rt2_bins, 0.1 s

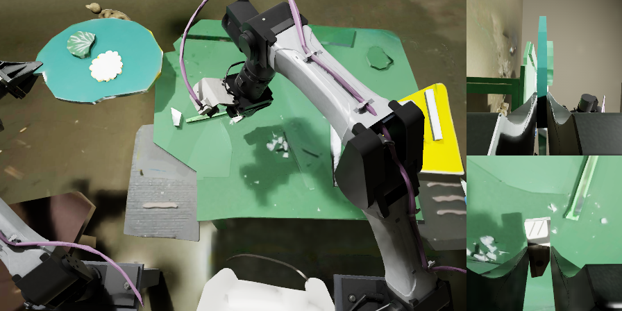R 373 2 62, -20 36 -91, 84 54 3, 23. L 479 506 41, 81 -58 -3, 4 0 100, 9. Camera 57 -5 714, 31 4 -95, 5 -100 -3

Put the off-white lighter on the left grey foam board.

0 119 137 127 128 129 119 200 128 128 128 128 128 128 255
